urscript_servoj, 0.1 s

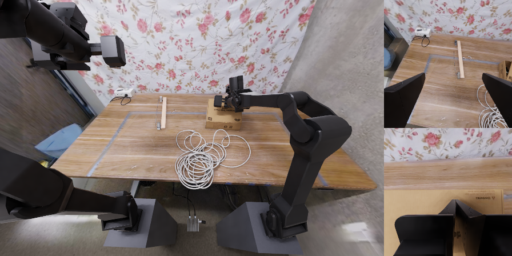R joints 13 113 80 -4 14 11, 545 -171 138, 81 -7 -59, -9 -100 0, 0. L joints 9 83 121 -80 1 1, 316 300 416, 73 10 -67, 14 -99 0, 85. Camera -48 24 543, 69 3 -72, 3 -100 -1
servoj([0.2204, 1.9729, 1.4005, -0.0783, 0.2444, 0.1857]) # right
rq_move(255) # right
servoj([0.1608, 1.4438, 2.1049, -1.4018, 0.0189, 0.0172]) # left
rq_move(4) # left

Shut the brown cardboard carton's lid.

servoj([0.2167, 2.0172, 1.4043, -0.0329, 0.2451, 0.1786]) # right
rq_move(0) # left
